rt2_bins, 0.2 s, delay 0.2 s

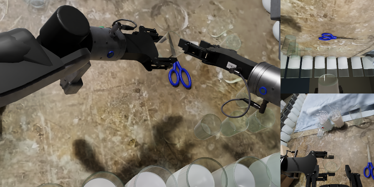R 448 -294 262, 71 44 -54, 15 -85 -50, 60. L 473 -251 203, 15 -85 -51, 98 19 -3, 46. Camera 142 2 864, 33 -25 -91, -17 -96 21

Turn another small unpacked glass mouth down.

0 129 128 130 129 127 128 36 129 129 127 124 201 172 255
